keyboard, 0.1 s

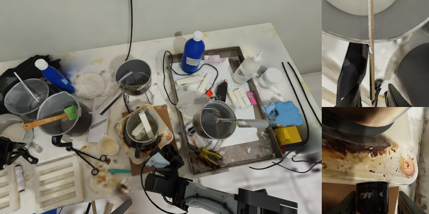R 35 763 97, -9 55 83, 68 -58 45, 43. L -521 674 92, 15 94 30, 24 -33 91, 29. Camera 794, 1 93 36, 100 -1 0

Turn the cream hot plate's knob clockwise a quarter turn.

R> x1 L> x1
